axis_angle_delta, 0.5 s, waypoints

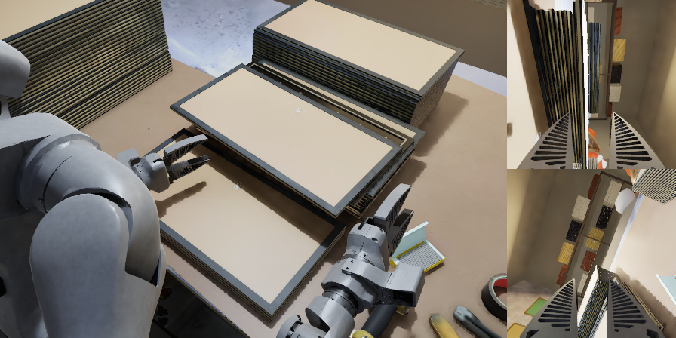R 437 -408 306, 100 0 -1, -1 -34 -94, 53. L 429 100 157, 94 -33 2, -2 0 100, 65. Camera -127 -473 921, 55 41 -73, 59 -80 0

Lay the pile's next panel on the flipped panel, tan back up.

right position: 0.0 0.0 0.0; rotation: 0.11 0.90 -0.41 0.1; gripper: 5.4
left position: -0.2 -0.2 0.0; rotation: -0.80 0.38 -0.46 0.3; gripper: 6.6
